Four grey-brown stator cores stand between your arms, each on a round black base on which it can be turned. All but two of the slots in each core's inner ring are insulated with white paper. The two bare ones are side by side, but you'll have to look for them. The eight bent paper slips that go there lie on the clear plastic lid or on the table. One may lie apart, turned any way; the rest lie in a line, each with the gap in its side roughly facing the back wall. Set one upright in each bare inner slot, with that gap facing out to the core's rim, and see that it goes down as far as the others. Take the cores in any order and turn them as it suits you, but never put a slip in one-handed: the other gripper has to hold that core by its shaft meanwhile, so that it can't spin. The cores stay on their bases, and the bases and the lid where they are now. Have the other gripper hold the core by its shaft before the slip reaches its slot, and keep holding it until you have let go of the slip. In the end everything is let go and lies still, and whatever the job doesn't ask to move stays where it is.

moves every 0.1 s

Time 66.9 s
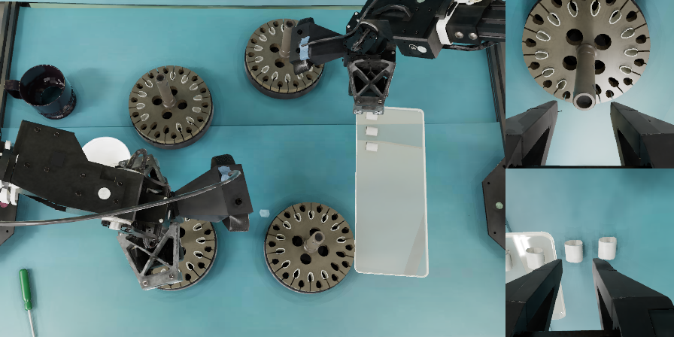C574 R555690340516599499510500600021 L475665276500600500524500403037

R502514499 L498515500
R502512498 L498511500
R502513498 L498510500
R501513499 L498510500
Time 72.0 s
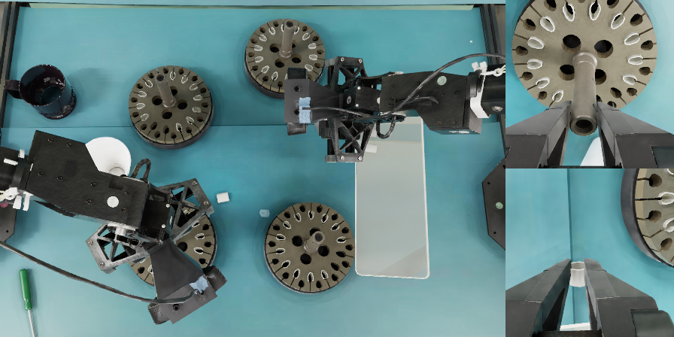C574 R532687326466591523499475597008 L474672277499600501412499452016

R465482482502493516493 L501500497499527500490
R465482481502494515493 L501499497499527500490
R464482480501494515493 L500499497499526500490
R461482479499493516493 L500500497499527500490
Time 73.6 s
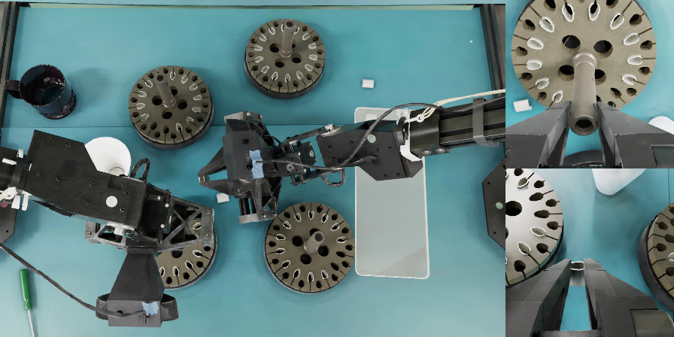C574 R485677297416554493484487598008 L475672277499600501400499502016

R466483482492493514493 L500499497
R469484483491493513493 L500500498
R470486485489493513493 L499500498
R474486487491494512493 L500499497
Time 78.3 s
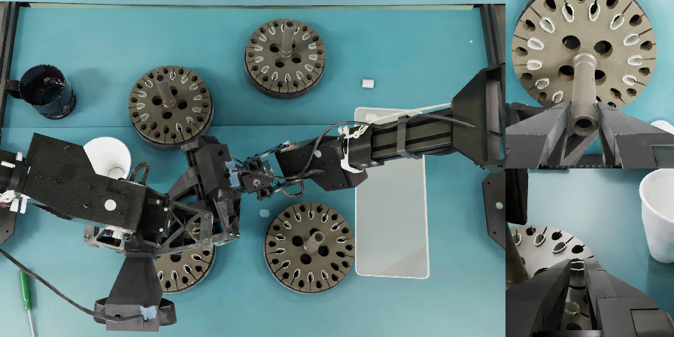C574 R471682286409532473472501596008 L474672275499600500400499503016

R501502500
hold
hold
hold
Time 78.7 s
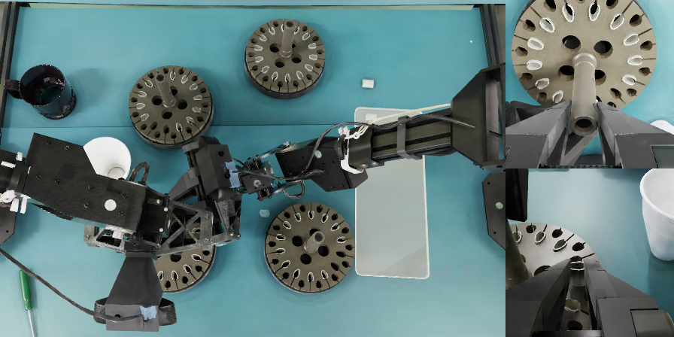C574 R471682286409533473472501596008 L474672275499600500400499503016

hold
R499499501
R499500503
R499501503
R499501503
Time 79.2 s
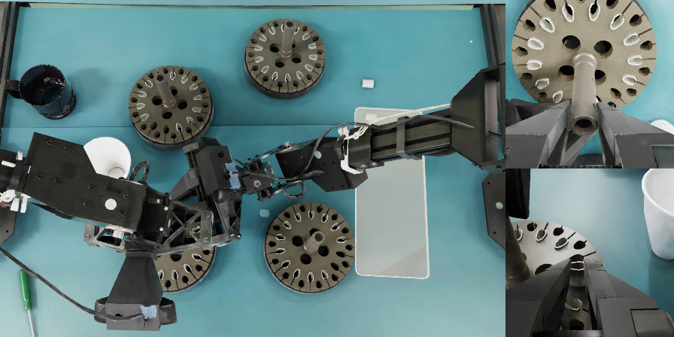C574 R471683286410533473472500596008 L474672276499600500400499503016

R499500502
R499500504
R499499503
R499499503
R499500503
R499500503
R499500502
R499500502
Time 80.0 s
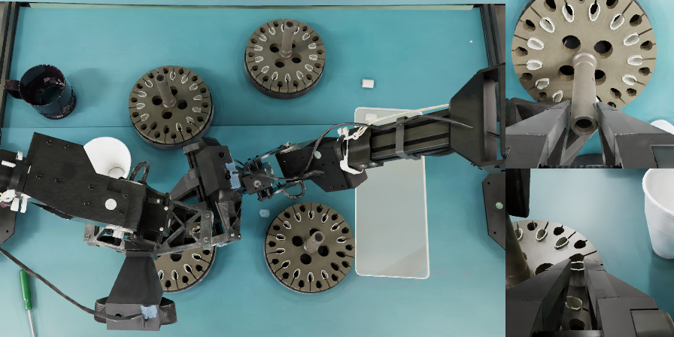C574 R471683286410533473471501596008 L474672276499600500400499503016

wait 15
R500499501
R500498500
R500497502
R500497503
R500497503
R500497503
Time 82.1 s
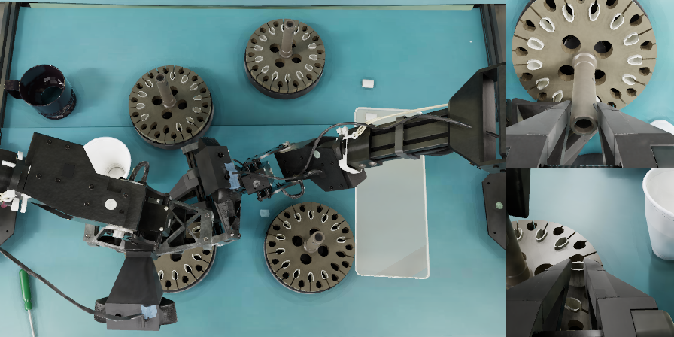C574 R471683286410533472471500596008 L474672276499600500400499503016

R500498502
R500499502
R500498503
R500499502
R500499503
R500498502
R500499503
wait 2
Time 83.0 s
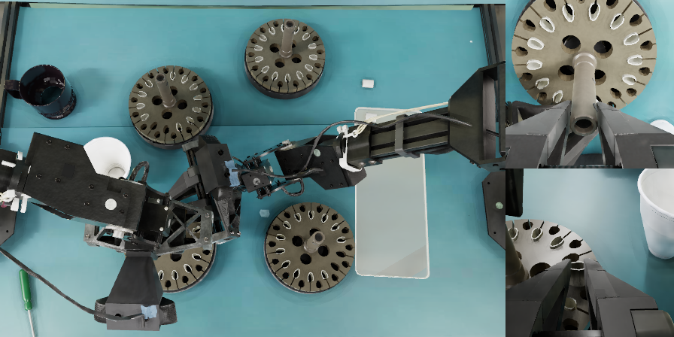C574 R471683287410533473471500596008 L474672276499600500400499503016

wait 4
R500500497
R500499497
R500499497
R500499497
R500500497
R500500497
R500499498
hold
R500499498
hold
R501498496
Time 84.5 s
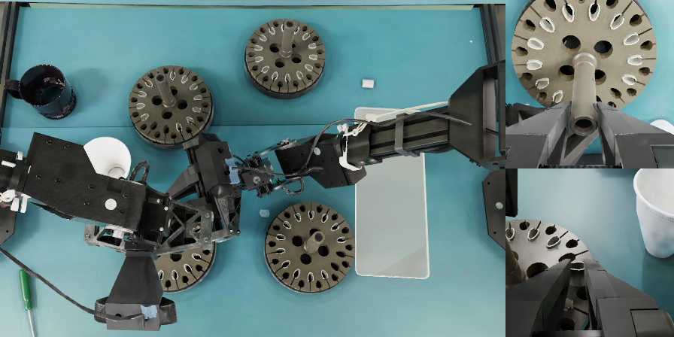C574 R471683287409533474472500596008 L474672276499600500400499503016

R501498492
R502498492
R502498495
R501498498
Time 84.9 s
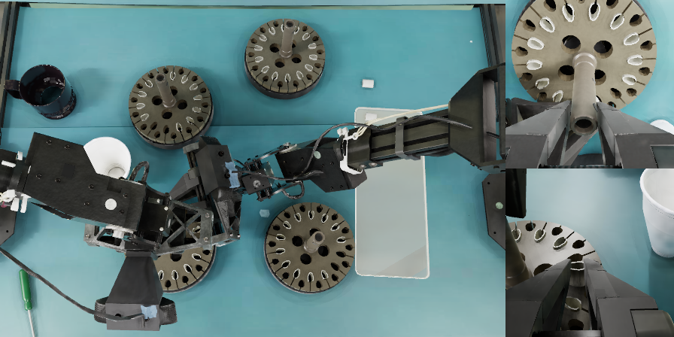C574 R471683286409533473472502596008 L474672276499600500400499503016

R501498498
R501499498
R501499498
R501499498
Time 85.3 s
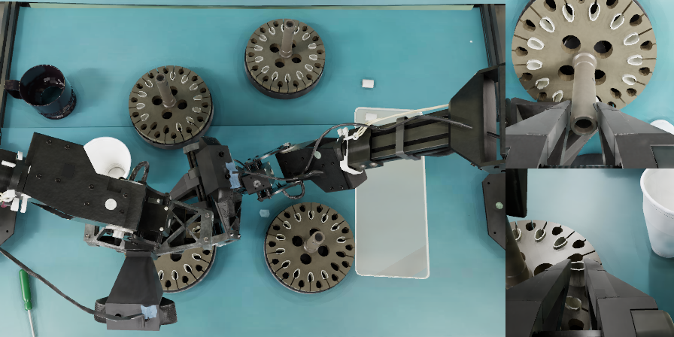C574 R471683286409533473472501596008 L474672276499600500400499503016

R501498498
R500498498
R500498498
hold
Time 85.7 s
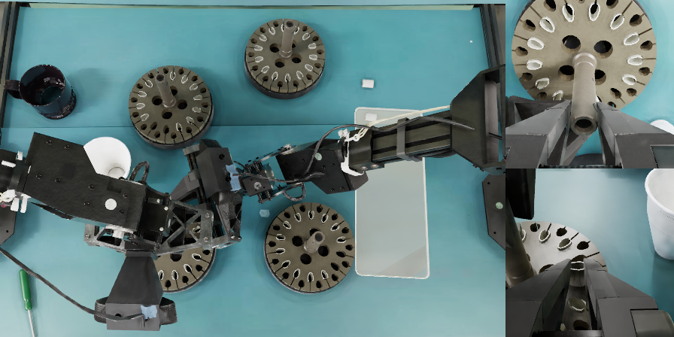C574 R471682285410533473472501596008 L474672276499600500400499503016

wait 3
R499499502
R500501502
R500501502
hold
R501499501
R501497501
R501494502
R501491501
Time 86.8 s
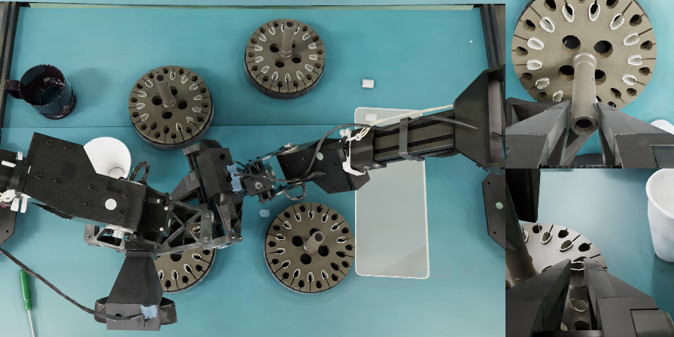C574 R471681285410533473471500596008 L474672276499600500400499503016

R500494502
R501499501
R501501502
hold
R500500502
R500500502
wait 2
R499501504
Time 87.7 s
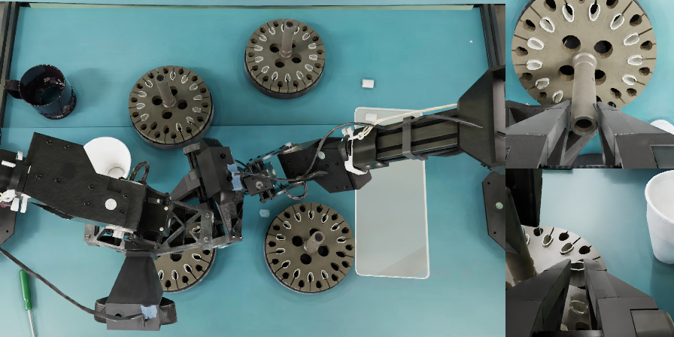C574 R472680285410533473471500596008 L474672276499600500400499503016

R497502506
R497503507
R497504507
R497506505
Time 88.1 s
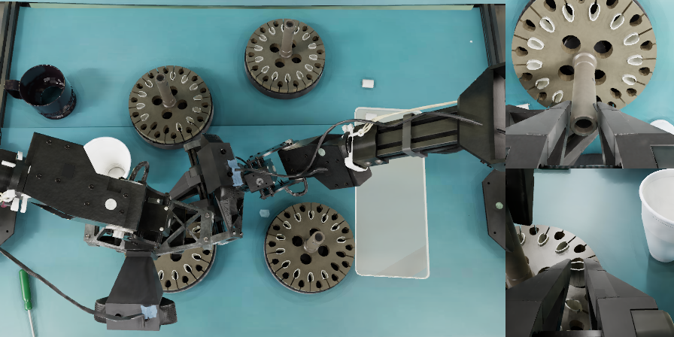C574 R472680286410533473471500596008 L474672276499600500400499503016

R497507504
R497508503
R497508502
R497507504
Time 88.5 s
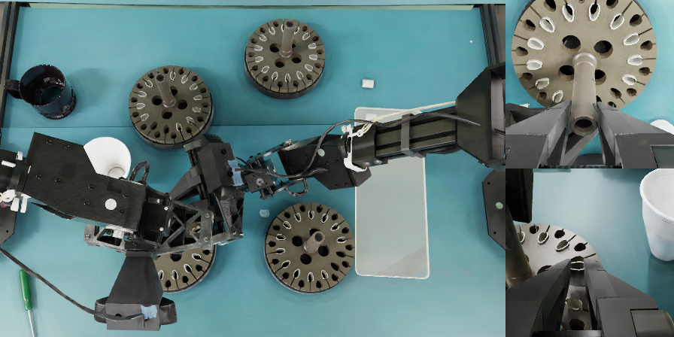C574 R472681286410533473471501596008 L474672276499600500400499503016

R497507504
R496505503
R497505504
R497504502
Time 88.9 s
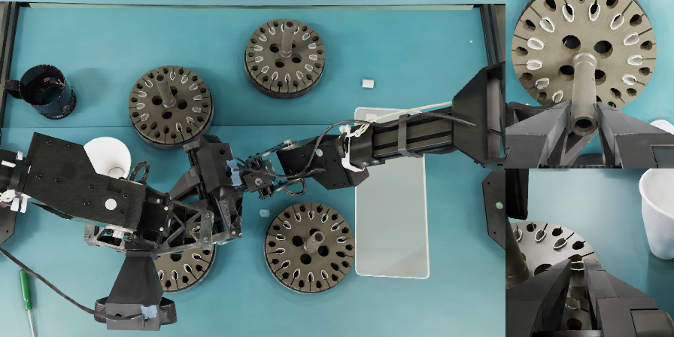C574 R471682286410533473471501596008 L474672276499600500400499503016

R498502502
hold
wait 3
R501499498
R501498496
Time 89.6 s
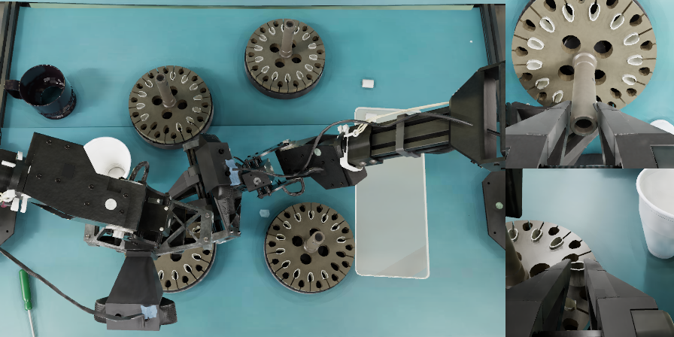C574 R471682287409533473472501596008 L474672276499600500400499503016

R500498496
R501500497
R501500496
R501500496
R502501496
R501499496
R501499497
R501500497
R501500497
R501500497
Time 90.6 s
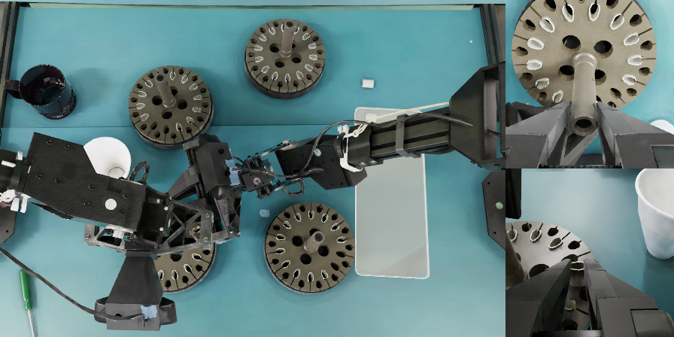C574 R471682287409533474472501596008 L474672276499600500400499503016

R501500498
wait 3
R501500500
R501501500
hold
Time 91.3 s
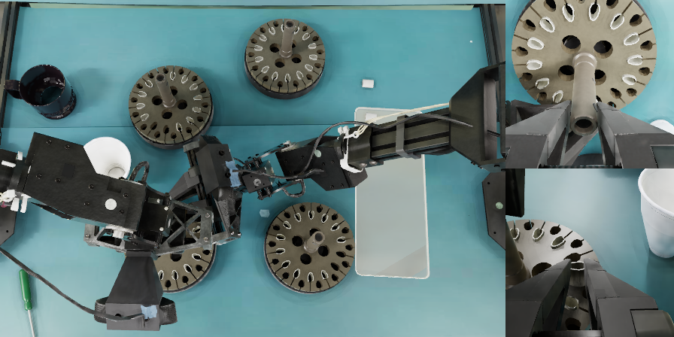C574 R471683286409533473472501596008 L474672276499600500400499503016

hold
R500501500
hold
R499501500
R498501500
R499502500
R498502500
R499502499
R499503499
R500504499
R500505499
R500505499
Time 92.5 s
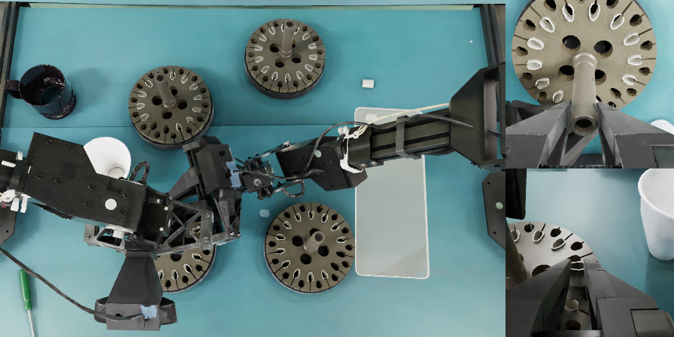C574 R471682286409532473472500596008 L475672276499600500400499503016

R500506499
R500507499
R500506500
R500506500
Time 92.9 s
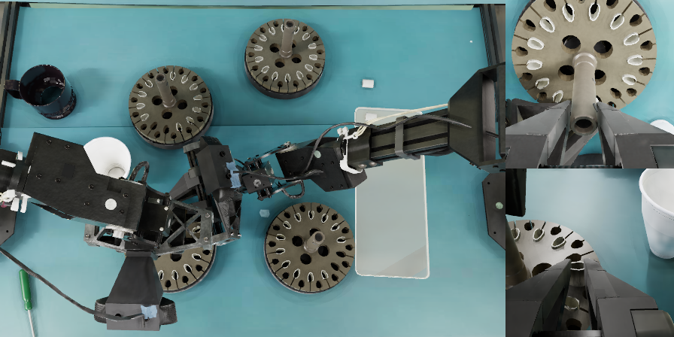C574 R471683286409532473472500596008 L475672276499600500400499503016

R500504500
R500503499
R500503500
R500504499
R500502500
R500503500
R500502500
R501498500
R502493501
R503490501
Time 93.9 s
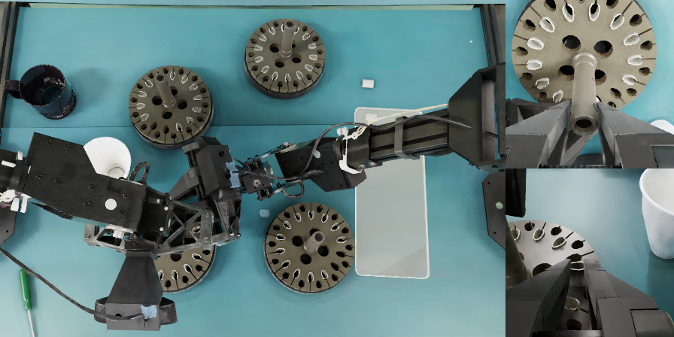C574 R471683286409533473472500596008 L475672276499600500400499503016

R502486501
R502489501
R501489501
R501491501
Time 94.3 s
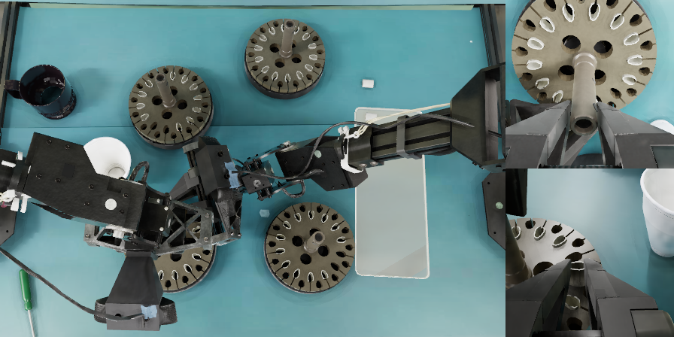C574 R471683286410534473472500596008 L475672276499600500400499503016

R500490501
R500489501
R500489501
R501491501
R501491501
R501490501
R500492501
R500495500
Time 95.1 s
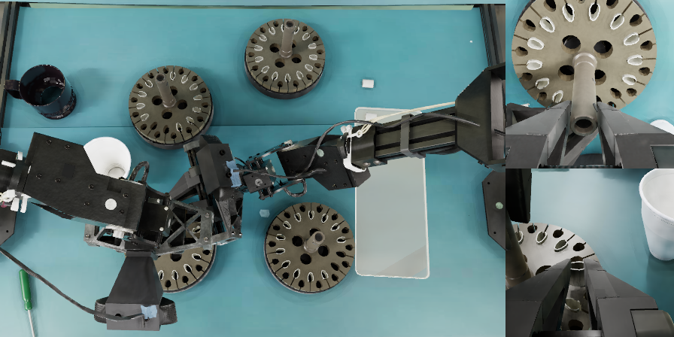C574 R471681286410533473472500596008 L475672276499600500400499503016

R500497500
R500498501
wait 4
R498503502
R497506501
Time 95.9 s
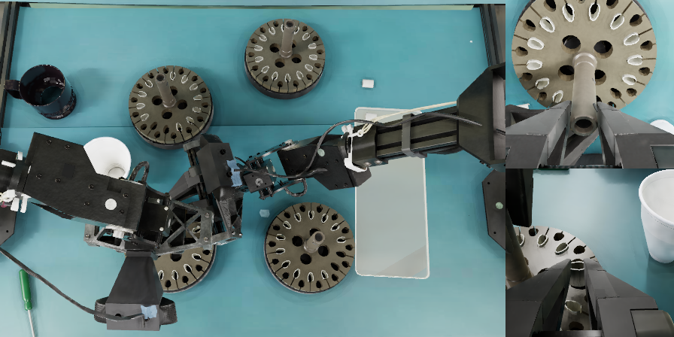C574 R471680286409533473472500596008 L475672276499600500400499503016

R497507501
R497507500
R497509500
R498509501
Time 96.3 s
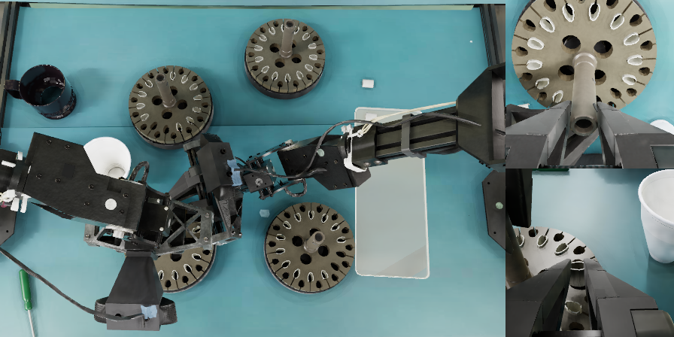C574 R471680286409532473472501596008 L475672276499600500400499503016

R498509501
R498508501
R498509500
R498509501
R498508501
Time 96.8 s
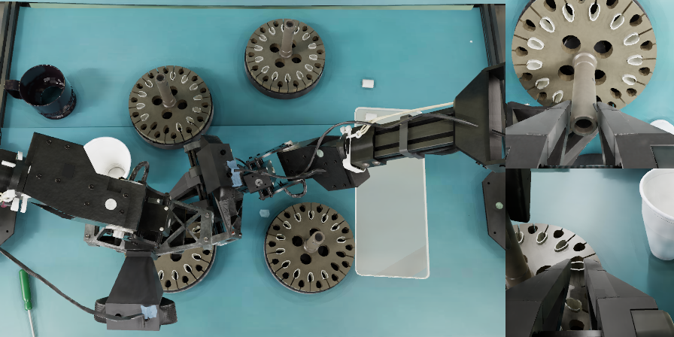C574 R471682286409533473472501596008 L475672276499600500400499503016

R498505501
R498502500
hold
hold
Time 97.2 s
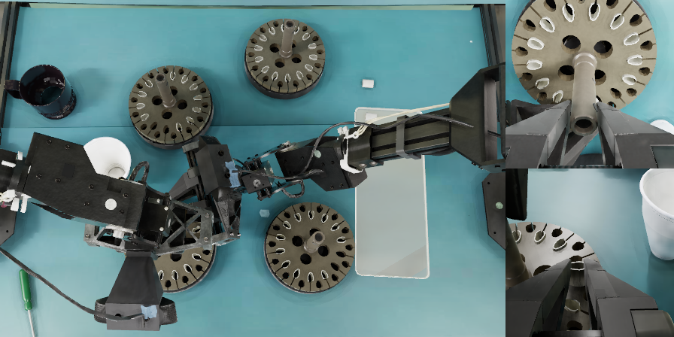C574 R471682286409533473472501596008 L475672276499600500400499503016

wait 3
R500501500
R501503500
R501503500
hold
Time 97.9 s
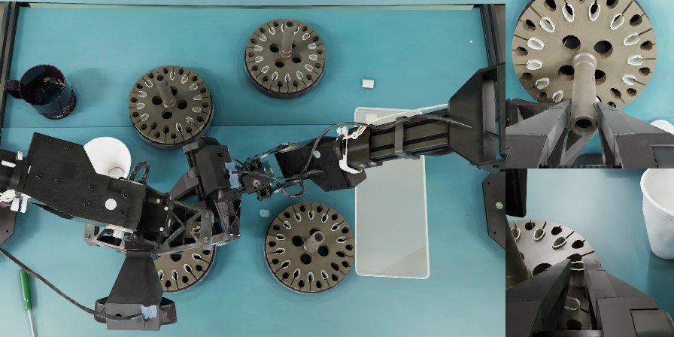C574 R471683286410533473472500596008 L475672276499600500400499503016

hold
R500501500
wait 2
R500502500
R499502500
R499502499
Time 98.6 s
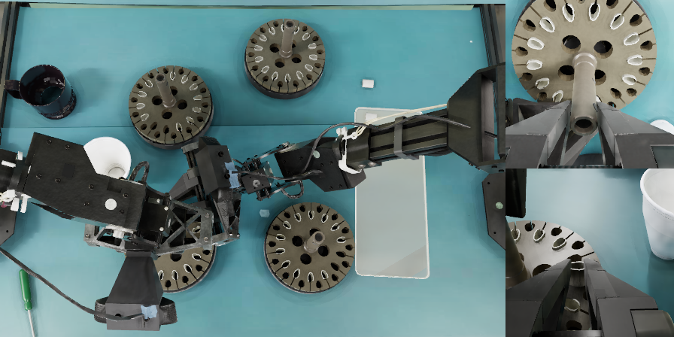C574 R470683286409532473472500596008 L475672276499600500400499503016

R499503499
R500503501
R500504502
R500503501
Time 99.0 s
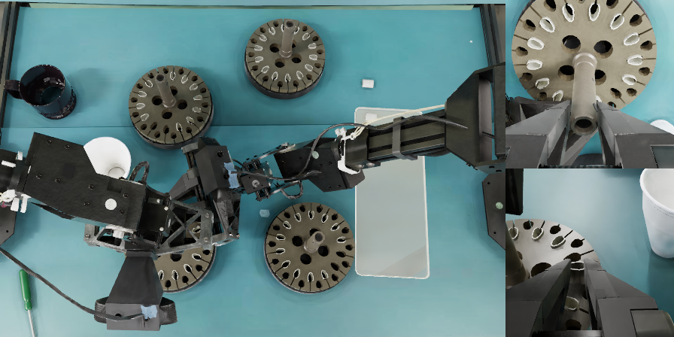C574 R470684286409533473472501596008 L475672276499600500400499503016

R500502500
hold
hold
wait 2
R501500500500500500514
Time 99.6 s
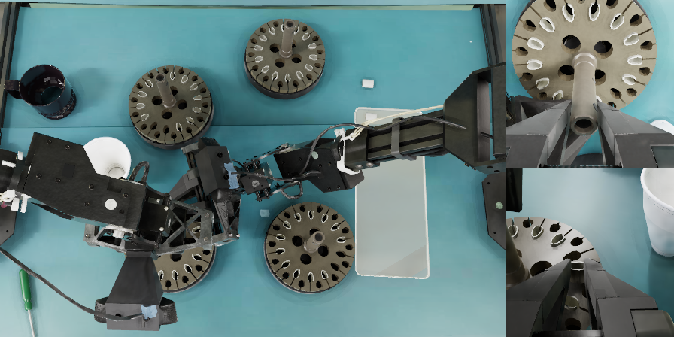C574 R470684286409533473472501596009 L475672276499600500400499503016

R501500500500500500514
R501500500500500499511
hold
hold
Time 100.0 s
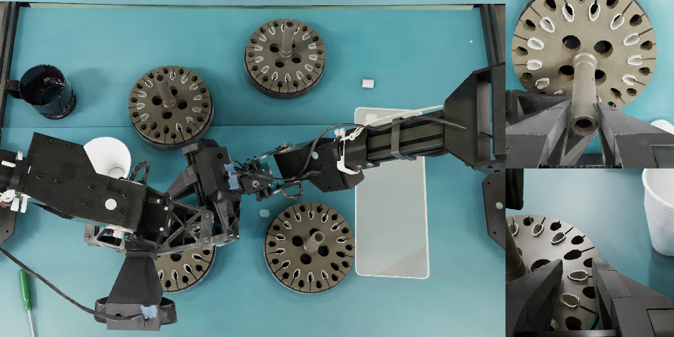C574 R470685286410533473471500596020 L475672276499600500400499503016

hold
hold
hold
hold
hold
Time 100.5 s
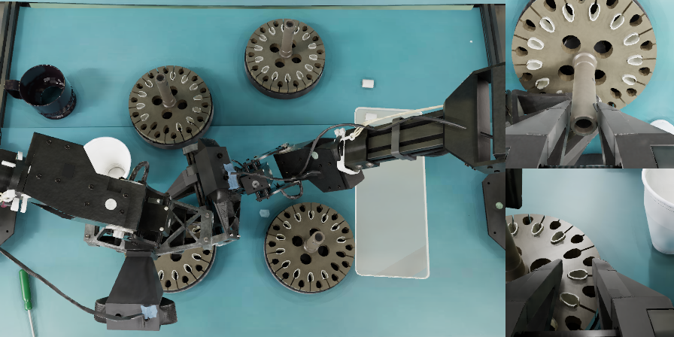C574 R471685286410534473472501596021 L475672276499600500400499503016

hold
R509488504502502499500
R519477507505504498500
R516478507504503498500
R519477507505503497500
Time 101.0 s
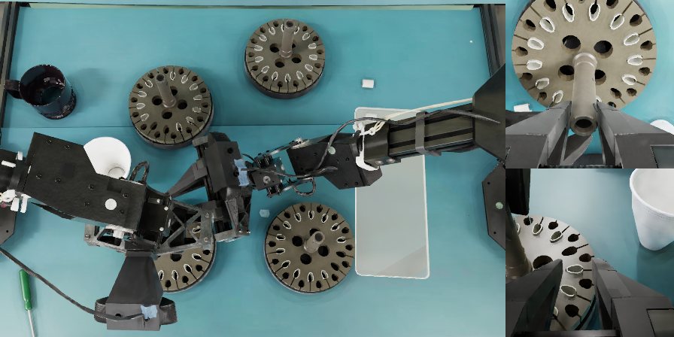C574 R475679288410537478475498597021 L475672276499600500400499503016

R526478510506505496500
R530473512507506496500
R532475513507506495500 L500500500500509500490
R534478514507506494500 L499500500500517501490
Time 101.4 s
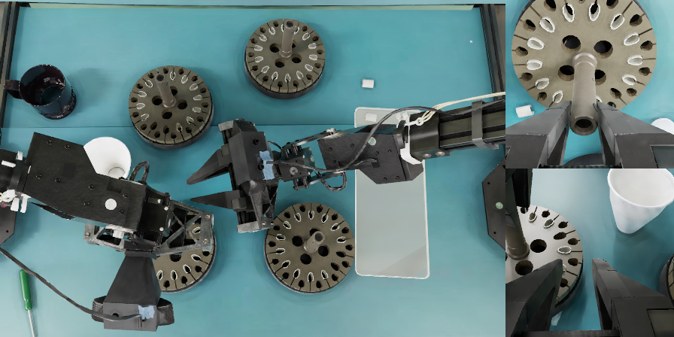C574 R485670292411544487481491598021 L475672276499600500400499509016

R534481515508506493500 L500500500500522500490
R536485516507507493500 L500500500500522500490
R537489519507508492500 L500500500500522500490
R537491520507508491500 L500500500500522500490
